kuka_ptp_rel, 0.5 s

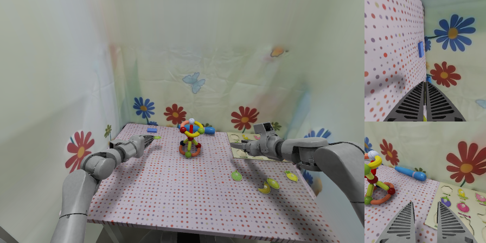R joints -78 -31 11 -129 34 -66 8, 443 -253 100, 77 26 -58, 31 -95 -1, 59. L joints 75 3 -14 -105 -103 34 34, 506 189 85, 87 -35 -35, 33 -11 94, 3. Base. Camera -116 25 587, 84 0 -54, 0 -100 0

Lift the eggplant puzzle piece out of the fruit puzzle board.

R: PTP_REL {A1 4.00, A2 5.19, A3 -2.24, A4 5.97, A5 -3.51, A6 0.90, A7 -7.12}
R: GRIP(59.7)
L: PTP_REL {A1 -6.90, A2 -1.30, A3 1.13, A4 6.09, A5 5.31, A6 -6.08, A7 1.81}
L: GRIP(0.0)
